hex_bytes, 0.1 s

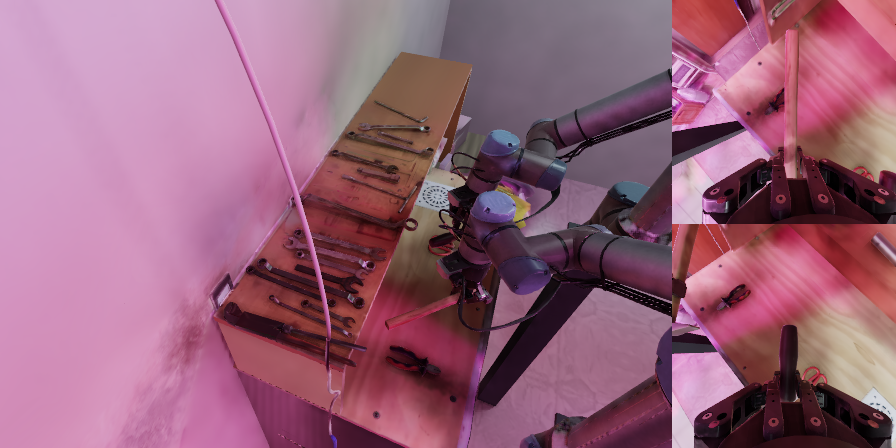R 350 885 775, -13 99 -6, -43 0 90, 26. L 301 862 550, 0 100 -1, -40 1 92, 22. Camera 1092, 0 74 67, 100 0 0

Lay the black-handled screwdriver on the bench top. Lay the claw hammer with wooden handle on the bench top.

81081D9177C08029D8FFD80280194A8008029CFFFF
